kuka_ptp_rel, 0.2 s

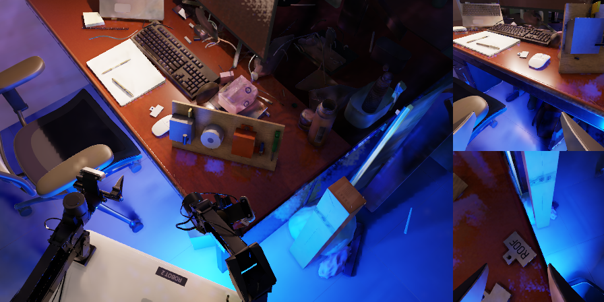R joints 54 99 66 -59 47 106, 276 -143 70, 55 -45 -71, -74 -65 -16, 64. L joints 2 2 1 -9 -1 -2, 242 309 105, 98 4 -21, 5 -100 3, 88. Camera -153 -269 1244, 47 19 -86, 37 -93 0

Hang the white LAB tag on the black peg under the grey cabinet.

R: PTP_REL {A1 -0.48, A2 7.24, A3 10.48, A4 -7.61, A5 -5.48, A6 6.72}
R: GRIP(62.8)
